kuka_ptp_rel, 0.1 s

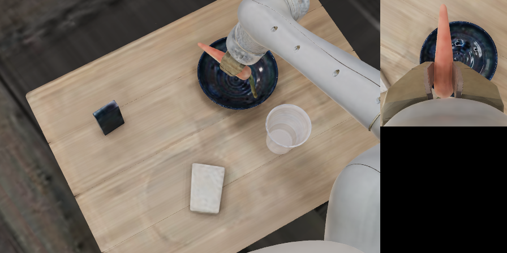R joints -23 42 36 65 -16 69 -23, 594 -301 146, 15 14 -98, 51 -86 -5, 26. Camera 178 14 1238, 28 -14 -95, -45 -89 0

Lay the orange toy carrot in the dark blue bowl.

PTP_REL {A1 -0.80, A2 2.57, A3 -0.56, A4 -3.14, A5 0.46, A6 -0.48, A7 2.31}
GRIP(15.4)
